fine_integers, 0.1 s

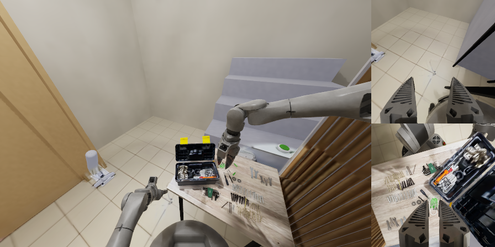R 440 -196 110, 0 0 -100, 67 74 0, 33. L 438 224 -193, 50 -1 -87, -1 -100 1, 119. Base. Camera 46 23 653, 84 0 -54, 0 -100 0
44033,-19553,10986,-11224,-29342,41,3258,43845,22371,-19277,30221,-77,8103,11913,0,0,0

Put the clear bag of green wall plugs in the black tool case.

43408,-15042,10972,-8949,-30084,42,2693,43854,22373,-19256,30225,-77,8091,11978,-8,3,-4
